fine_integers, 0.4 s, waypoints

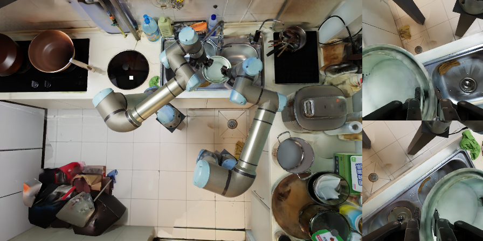R 373 102 382, -3 27 -96, -8 96 27, 20. L 348 236 378, 9 -26 -96, -33 90 -27, 22. Camera 18 -5 1530, 1 12 -99, 65 -76 -9
37344,10162,38196,1316,-30907,-4282,2027,34833,23647,37753,-5313,30228,-4170,2190

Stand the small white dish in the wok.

37382,9978,38099,1341,-31007,-4229,4407,34793,23804,37617,-5351,30268,-4072,47
